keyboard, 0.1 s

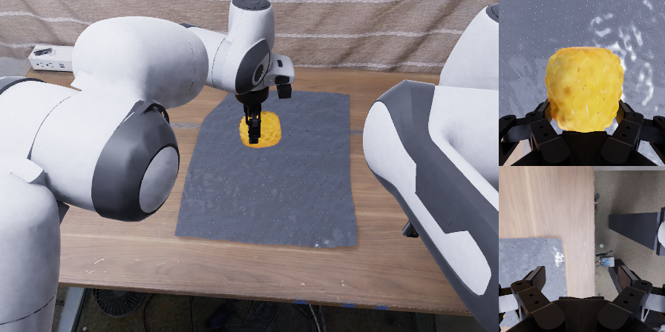R 239 547 334, -2 100 2, -11 1 -99, 85. L 6 749 675, 1 100 0, 10 0 -99, 70. Camera 871, 0 80 60, 100 0 0

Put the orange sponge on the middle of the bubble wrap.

L> d13 f13 w2 x40
